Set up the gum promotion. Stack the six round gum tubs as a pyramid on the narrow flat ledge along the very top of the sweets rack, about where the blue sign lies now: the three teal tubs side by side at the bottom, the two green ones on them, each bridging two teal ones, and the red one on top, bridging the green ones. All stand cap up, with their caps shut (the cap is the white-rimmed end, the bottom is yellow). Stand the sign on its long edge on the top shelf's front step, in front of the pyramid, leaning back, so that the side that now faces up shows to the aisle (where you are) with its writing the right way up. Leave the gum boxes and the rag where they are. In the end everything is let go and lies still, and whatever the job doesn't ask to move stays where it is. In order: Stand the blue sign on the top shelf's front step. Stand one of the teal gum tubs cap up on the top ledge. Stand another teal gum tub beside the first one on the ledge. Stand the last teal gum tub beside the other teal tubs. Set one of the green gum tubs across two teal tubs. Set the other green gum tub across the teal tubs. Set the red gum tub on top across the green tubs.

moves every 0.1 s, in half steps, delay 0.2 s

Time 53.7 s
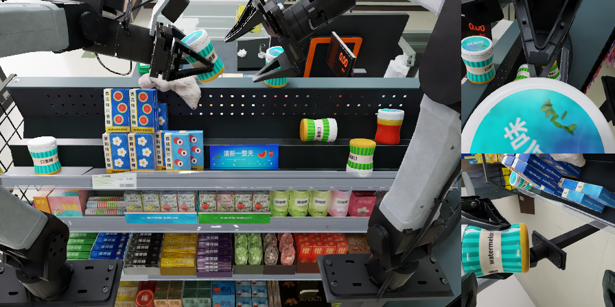C545 R504573384419558491558582500091 L490572381594532513519485403049

R586546484513512466493 L510512518500498509490
R587546482514510465493 L518522534501498518490
R581544481511508466495 L524524544499496522490
R583546480509508465500 L526528549500496524490
R588548480507508464500 L529532544501496527490
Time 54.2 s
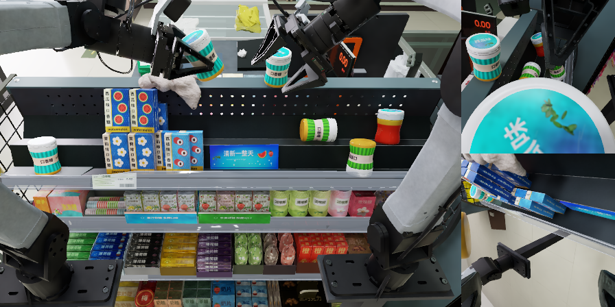C545 R518581383431573502573569503084 L490573385592535516522485404049

R589550478507508464500 L527530543501496527490
R589548478506508463495 L525532542501496527490
R589548477506506463495 L523532541500496529490
R589548477506506463500 L524534539500496529490
R592550476504506462500 L525532537499498526490
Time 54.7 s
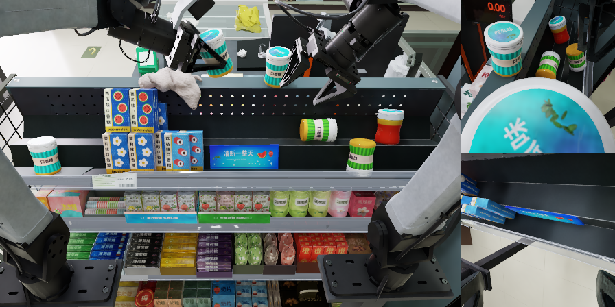C545 R533590382449585510586551503080 L495577394586548519527489404049

R591550477505504460500 L523534537499498526490
R589546478504504462500 L521534536499498526490
R589548478502504461500 L522534534499498526490
R589546478502504461500 L521532531499498526490
R582544478501504463500 L520532529497498525490
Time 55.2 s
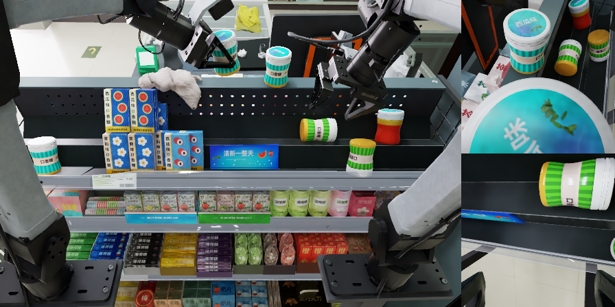C545 R549599379469594514595531501079 L499582402578559522531493405049

R558528482501502474500 L514526517498500519490
R551524484499502478500 L510524511497500516490
R544522485499502482500 L509522509498500514490
R544526480497502481500 L513518510499502513490
R540522479497502483500 L515518511499502513490
